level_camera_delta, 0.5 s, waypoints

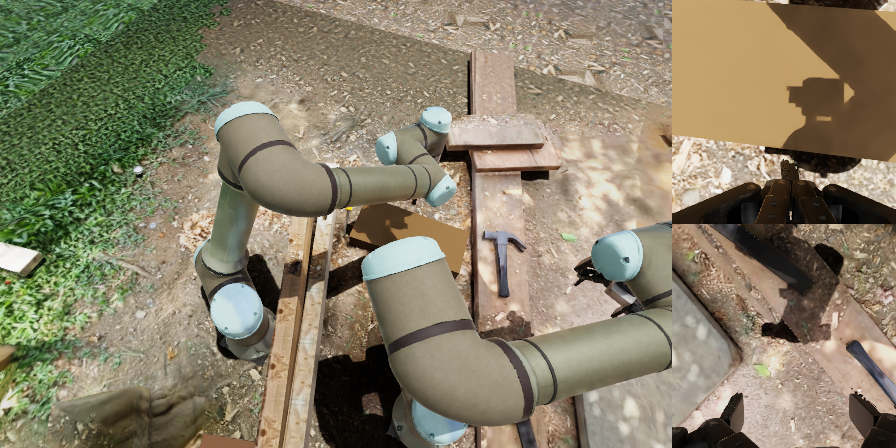R 579 806 294, 0 100 0, -65 0 76, 87. L 244 965 675, -1 100 -8, -95 2 31, 0. Camera 1074, 0 85 52, 100 0 0

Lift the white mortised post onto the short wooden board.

R500500500500500500501 L387450523500489501499
